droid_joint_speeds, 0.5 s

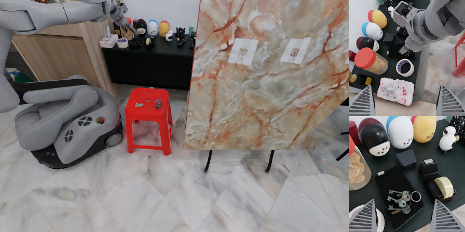R joints 38 -7 -88 -72 129 -35 -58, 666 152 275, 57 22 -79, 36 -93 0, 103. L joints -115 69 134 -130 -156 67 55, 442 228 468, 53 -2 -84, -50 -81 -29, 119. Camera 54 -1136 801, 45 51 -73, 78 -62 4

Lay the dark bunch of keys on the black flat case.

[0.01, 0.00, -0.01, 0.00, 0.01, 0.00, 0.00, 0.12, 0.00, 0.00, 0.00, 0.00, 0.00, 0.00, 0.00, 0.01]
